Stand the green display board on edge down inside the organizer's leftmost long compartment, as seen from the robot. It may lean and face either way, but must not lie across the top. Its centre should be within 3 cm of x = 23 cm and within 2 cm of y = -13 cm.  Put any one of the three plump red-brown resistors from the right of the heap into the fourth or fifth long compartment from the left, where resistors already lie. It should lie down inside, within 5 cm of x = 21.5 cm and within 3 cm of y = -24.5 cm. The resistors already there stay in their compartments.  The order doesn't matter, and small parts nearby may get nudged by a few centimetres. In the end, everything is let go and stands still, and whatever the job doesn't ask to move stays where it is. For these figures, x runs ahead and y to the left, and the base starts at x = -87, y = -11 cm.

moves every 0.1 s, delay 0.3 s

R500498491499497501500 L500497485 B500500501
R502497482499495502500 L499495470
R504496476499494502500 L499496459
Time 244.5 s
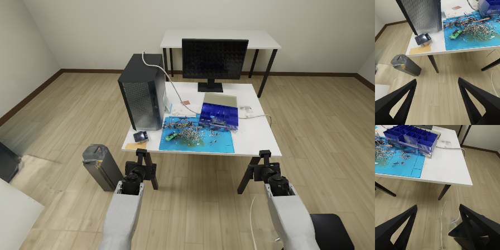C545 R588684363509560579599486499089e578656211 L446683364496559581599513495089e449656211 E500544

R508501472497494501500 L498500457
R507500473497494501500 L498499458
R506497475498494501500 L498496460
R505497475498494501500 L498495460
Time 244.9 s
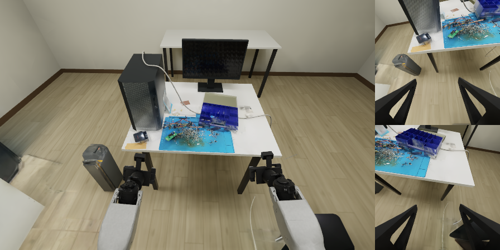C545 R586681358501560580599490507089e582656206 L447680354496558581599513495089e449656202 E500544

R504498475498494502500 L498496459
R505499474498494502500 L498496459
R505498474498494501500 L497496460
R505498475498493501500 L498496460
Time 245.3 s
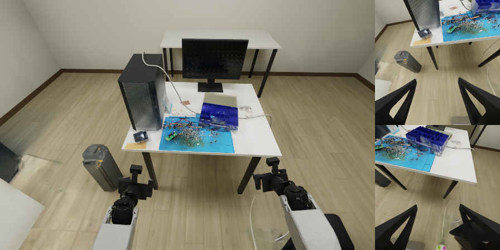C545 R587679349492562578598493516089e590654198 L447677339497558581599513495089e449654187 E500544

R504498477498494502500 L499496463
R505500484498497501500 L499498475
R503500487499497500500 L498498480
R502500487499496501500e518492490 L498496482
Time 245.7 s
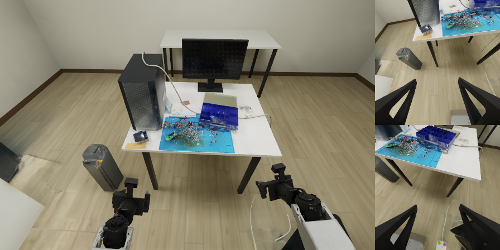C545 R587677340483563576597497525089e596652190 L446675325496559581599513495089e449649173 E500544

R502499488499497501500e519491490 L498495482
R504501489499498499500 L499500482
R502500491499498500500 L499499487
R502500492 L499498490
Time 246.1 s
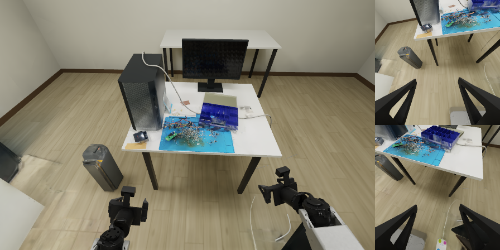C545 R588676335478563574596499529089e601649186 L446674317496559581599513495089e449646165 E500544

R502501493499498500500 L498498491
R503501494 L498498491
R503500494499498500500 L498498491
R502500494 L499498491
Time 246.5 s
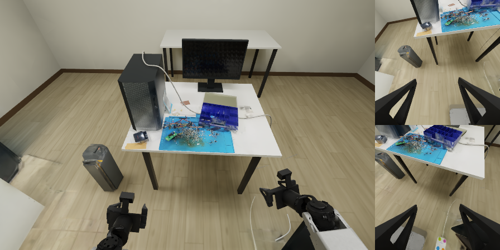C545 R587676332476564573595499532089e604648184 L446674312496559581599513495089e449644160 E500544

R502501495 L498499494
R502501497 L498500497
R502502498
R502502498
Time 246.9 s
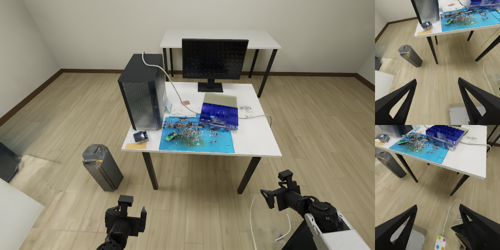C545 R587675331474565572594500534089e606647183 L446673309496559581599513495089e449642157 E500544

R502501498
R502501499
hold
hold
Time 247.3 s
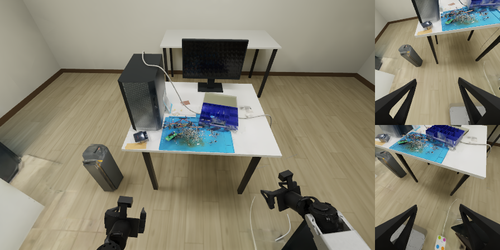C545 R587675330474565572594500534089e606647183 L446673309496559580599513495089e449642157 E500544

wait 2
B505502500
B509504500
B514506500
B517507500
B518508500
B518508500
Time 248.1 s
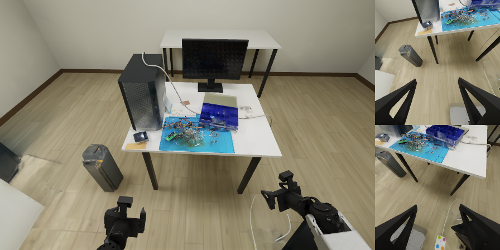C545 R588675330474565572594500534089e607646183 L446673309496559580599513495089e449642157 E500544

B518509500
B518509500
B518509500
B518509500
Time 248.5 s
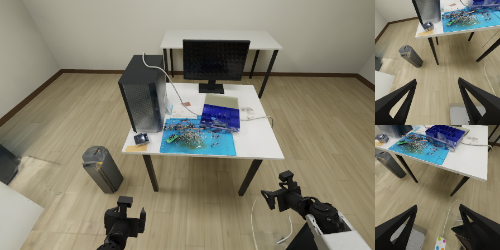C544 R588673330475565572594500534089e606644183 L446671309496559580599513495089e448639157 E500544

B518508500
B518508500
B518508500
B518509500
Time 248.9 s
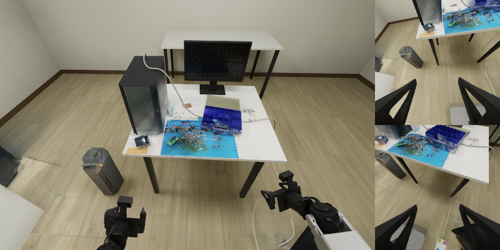C545 R583674330474565572594500534089e602645182 L441671308496559580599513495089e444640156 E500544

B518509500
B518509500
B518509500
B518508500
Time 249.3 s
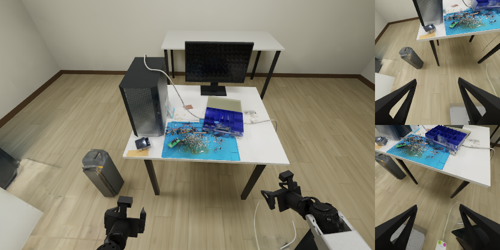C544 R586672332474565572594500534089e605643185 L444670311496559580599513495089e447638159 E500544

B518508500
B518508500
B518508500
B517509500
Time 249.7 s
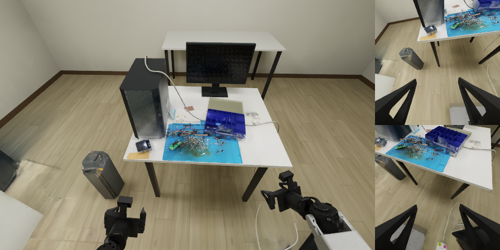C544 R583672331474565572594500534089e602643184 L441670309496559580599513495089e444638157 E500544

B517509500
B517509500
B518509500
B518508500
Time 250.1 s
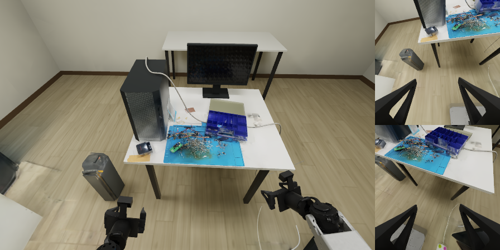C545 R587673332474565572594500534089e606644184 L445671310496559580599513495089e448639158 E500544

B518508500
B518508500
B518509500
B518509500
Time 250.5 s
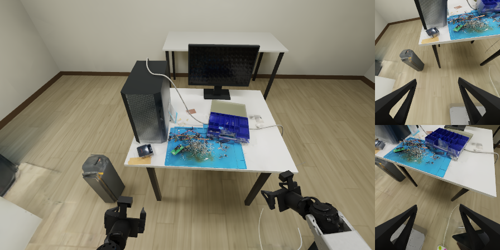C545 R587674328476565572595500532089e603645180 L445671310497559581599513493089e445640157 E500544

B518509500
B518509500
B518508500
B518508500
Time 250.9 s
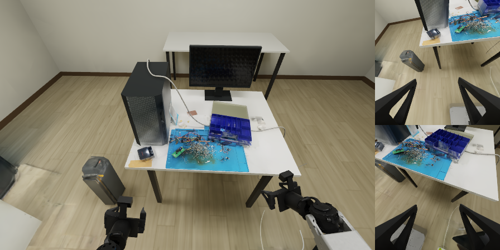C544 R587672332475565572594500533089e606643185 L445670312496559580599513495089e448638159 E500544

B518508500
B518508500
B518509500
B518509500
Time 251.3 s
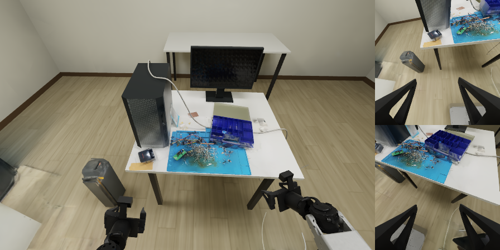C545 R587673331475565572594500533089e605644184 L445671311496559581599513495089e447639159 E500544

B518509500
B518509500
B518508500
B518508500
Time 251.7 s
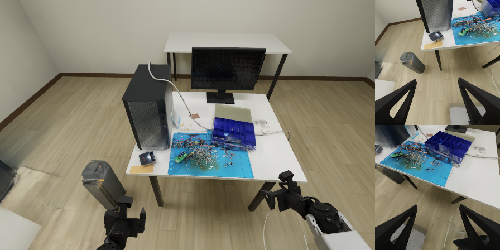C545 R588676331475565572594500533089e606647183 L446674311496559581599513494089e448642158 E500544

B518508500
B518509500
B518509500
B518509500
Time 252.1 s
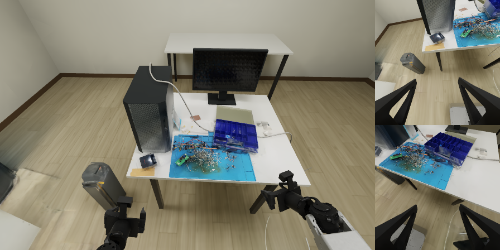C545 R590673332475565572594500533089e607644184 L448671312497559581599513494089e449639160 E500544

B518509500
B518508500
B518508500
B518508500
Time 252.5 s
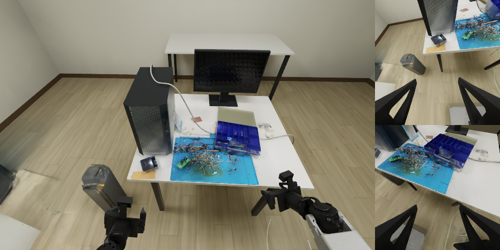C545 R593676328474565572594500535089e613647180 L451674305495559580599513496089e456642153 E500544

B518508500
B518509500
B517509500
B517509500
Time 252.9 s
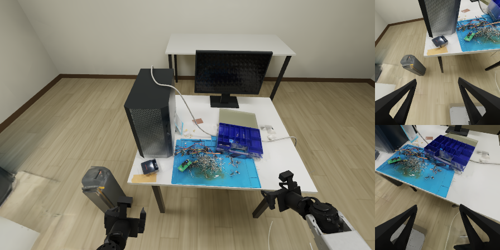C545 R591668327475565572595500532089e608639179 L449666308497559581599513494089e449634156 E500544

B517509500
B518508500
B518508500
B518508500
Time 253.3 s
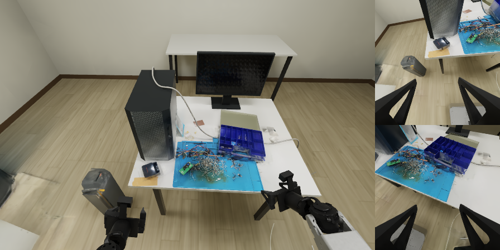C544 R582672329474565572594500534089e602643182 L440670308496559580599513495089e444638155 E500544

B518509500
B518509500
B518509500
B518509500
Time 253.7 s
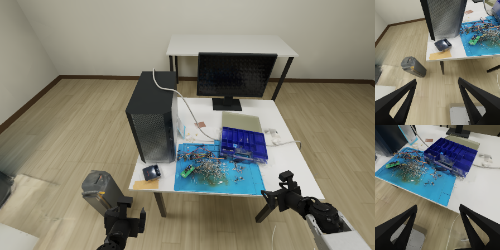C545 R588675330475565572594500533089e606646182 L446672310496559581599513495089e448641157 E500544

B518508500
B518508500
B518508500
B518508500
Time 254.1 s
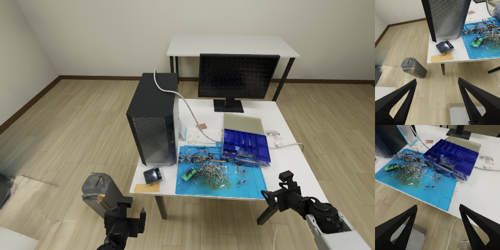C544 R587672331475565572594500533089e605643183 L445670310496559580599513495089e447638158 E500544

B518509500
B518509500
B518509500
B518509500
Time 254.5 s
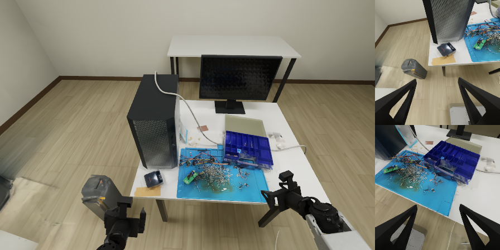C544 R584672330474565572594500534089e603643183 L442670309496559580599513495089e445638157 E500544

B518508500
B518508500
B518508500
B518508500
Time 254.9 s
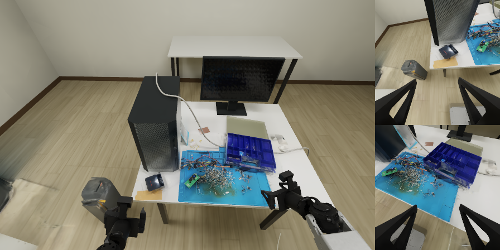C544 R586670335475565572594500533089e605641187 L444668314496559580599513495089e447637162 E500544

B518509500
B518509500
B518509500
B518509500
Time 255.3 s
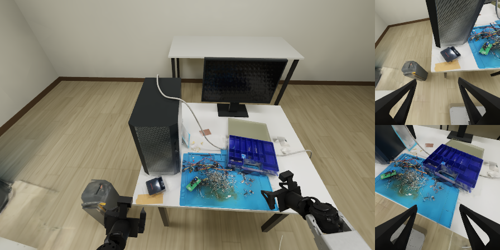C545 R587676331475565572594500533089e606647183 L445673310496559580599513495089e447642158 E500544

B518508500
B518508500
B518508500
B517509500
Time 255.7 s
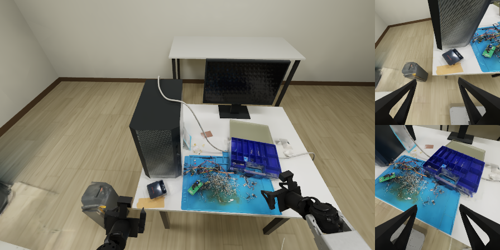C545 R588674331475565572594500533089e607645183 L446672310496559581599513495089e448640158 E500544

B517509500
B517509500
B518508500
B518508500
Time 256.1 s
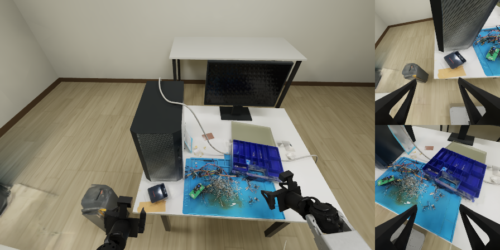C545 R589673329475565572594500533089e607644181 L447671309496559581599513494089e449639157 E500544

B518508500
B518509500
B518509500
B518509500
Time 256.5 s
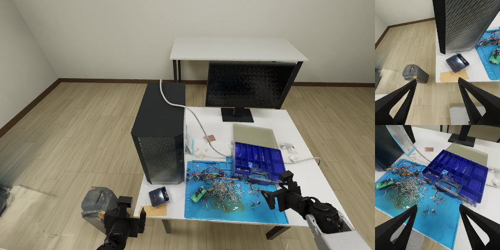C544 R587673332474565572594500534089e605644184 L445671311496559580599513495089e447639159 E500544

B514507500
B509504500
B505503500
hold
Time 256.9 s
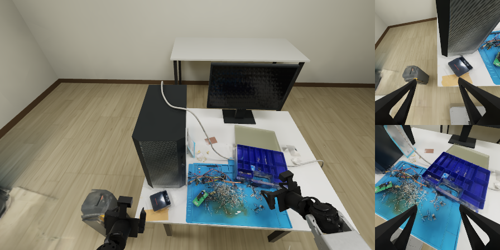C545 R588672329474565572594500534089e607643181 L446670308496559580599513495089e449639155 E500544

hold
hold
hold
R498511499496495498460
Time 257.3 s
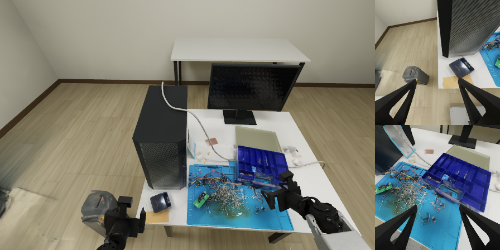C545 R588672330475565572594500533089e606643182 L446670310497559581599513494089e447639158 E500544

R497523498493490496460
R499529499491488494460
R504527501491489493469
R503525502491490494484
R501523502492491495500
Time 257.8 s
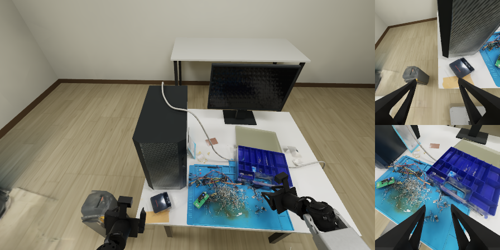C545 R585678329470569565591501542045e611642185 L446670310497559581599513494089e447639158 E500544

R503515503495494496500
R502512503497496497500e513494513
R501512503498498498500e508496509
R501512502
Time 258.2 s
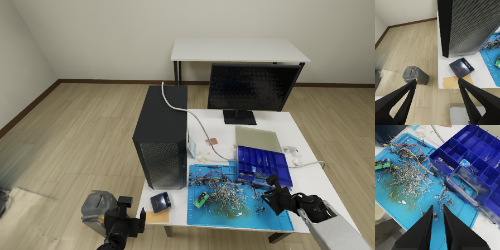C545 R584688328466578552584501554021e621639193 L446670310497559581599513494089e447639158 E500544

R501509503
R499509502500499499500
R499508501
R499507502499499499500
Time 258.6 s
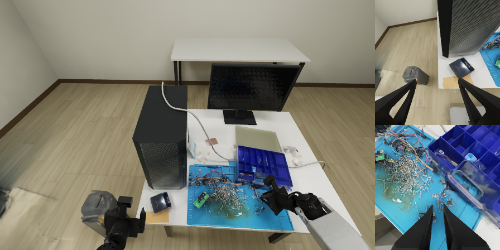C545 R585693329467581549583500556021e623638196 L446670310497559581599513494089e447639158 E500544

R499507502
R499505502
R500503501e504498504
Re505497503
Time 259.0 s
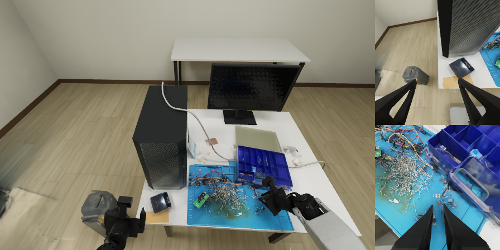C545 R584696329466581548582501557021e623638197 L446670310497559581599513494089e447639158 E500544

hold
R503499501
R502499502
R502499501
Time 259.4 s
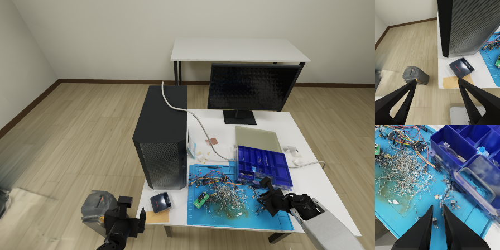C545 R583698329466582547582501557021e624638198 L446670310497559581599513494089e447639158 E500544

R502499501
hold
hold
hold
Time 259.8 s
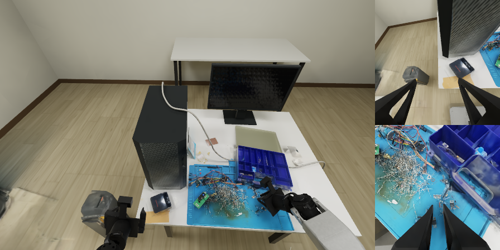C545 R584697329467582547582500557021e624637198 L446670310497559581599513494089e447639158 E500544

R499505501500499500492
R498509503500499500492
R498510503
R496508502
R497505501
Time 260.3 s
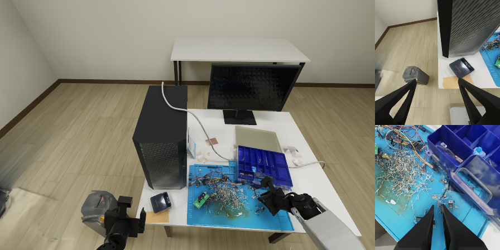C545 R584698330467581548582500557014e624637199 L446670310497559581599513494089e447639158 E500544

R497505500
R497507500
R497509500
R497507500
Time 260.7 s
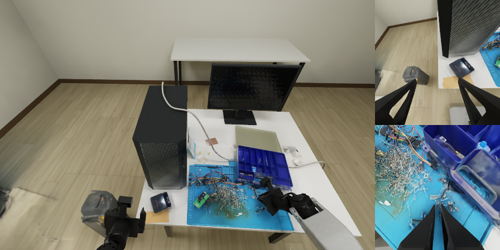C545 R585701331467582547582500558012e624638200 L446670310497559581599513494089e447639158 E500544

R497504500
R497502500
R497502499
R497502499
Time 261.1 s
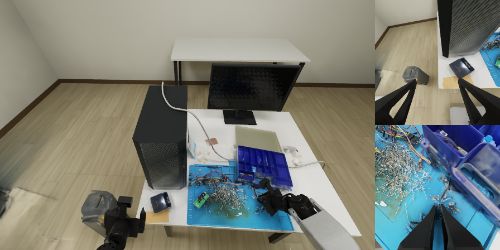C545 R585703331466581547582500558012e623638200 L446670310497559581599513494089e447639158 E500544

R497502498
R497502498
R498501499
Re503498502
hold
R501501498
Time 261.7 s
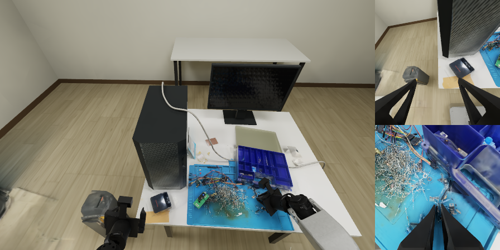C545 R584703331466581548582500558012e623638201 L446670310497559581599513494089e447639158 E500544

R502500499
R502500499
R502500499
hold
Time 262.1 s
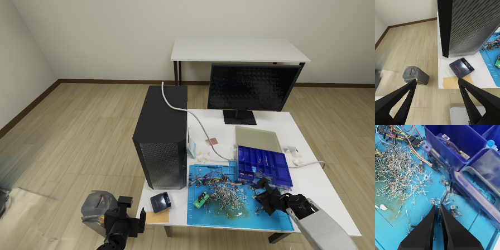C545 R583703332466581548581499558012e623639201 L446670310497559581599513494089e447639158 E500544

hold
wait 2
R500500500499500500488
R500500500499500500488
hold
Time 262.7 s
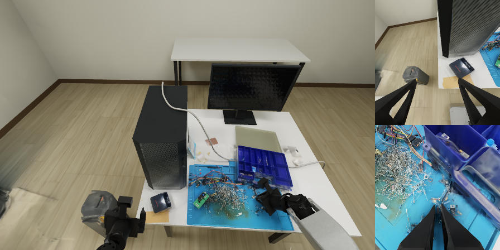C545 R583703332466581548581500558012e623638201 L446670310497559581599513494089e447639158 E500544

hold
hold
hold
hold
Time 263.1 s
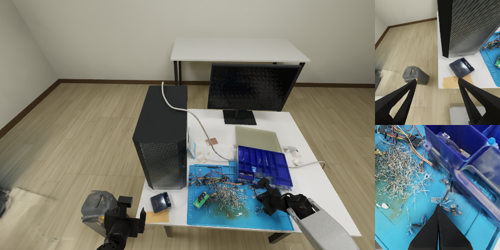C545 R583703331466581547581501558000e623638201 L446670310497559581599513494089e447639158 E500544

hold
hold
hold
R500500500500500500514
R500500500500500500512
R500500500500500500510
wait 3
